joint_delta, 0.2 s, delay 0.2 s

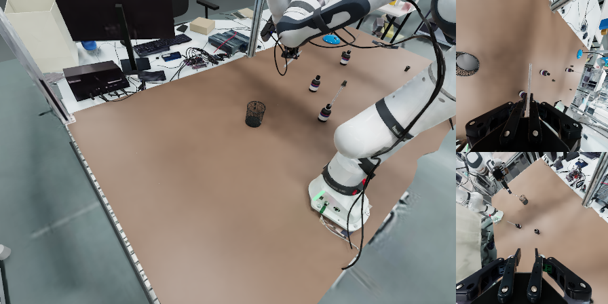R joints -3 10 16 -80 31 86 -50, 538 -260 509, -19 53 -83, 86 -32 -40, 36. L joints -17 -16 7 -137 -42 120 2, 444 321 323, -1 -61 -79, 19 -78 60, 9. Camera -57 1143 755, 46 -46 -76, -63 -77 8

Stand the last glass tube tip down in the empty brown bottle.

R515535529506566540413501 L476508544497395472722491
